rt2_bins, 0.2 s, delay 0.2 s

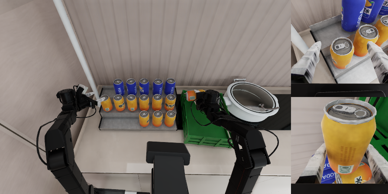R 527 -235 227, 91 9 -40, -38 -19 -91, 66. L 461 364 267, 84 -44 -32, -47 -89 0, 81. Camera -46 46 843, 66 4 -75, 6 -100 -1

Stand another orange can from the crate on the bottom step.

0 98 157 129 85 115 138 191 128 128 128 128 128 128 51
